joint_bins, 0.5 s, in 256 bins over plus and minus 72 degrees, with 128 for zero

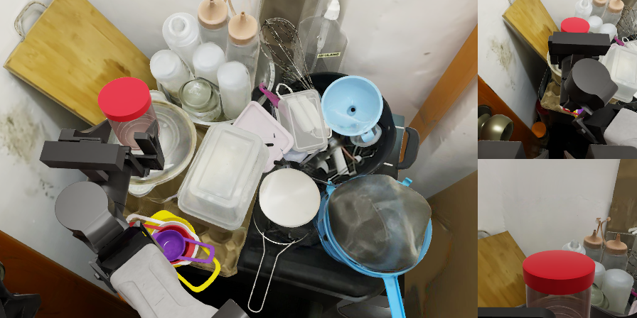R joints 61 131 90 53 48 -9, 407 268 246, 97 22 14, 22 -97 0, 70. L joints 16 33 72 -76 1 1, 116 231 329, 78 20 -60, 25 -97 0, 18. Camera 125 -6 729, 48 15 -86, 28 -96 -1

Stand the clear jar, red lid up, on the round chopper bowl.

128 131 128 131 129 129 104 128 128 128 128 128 128 63
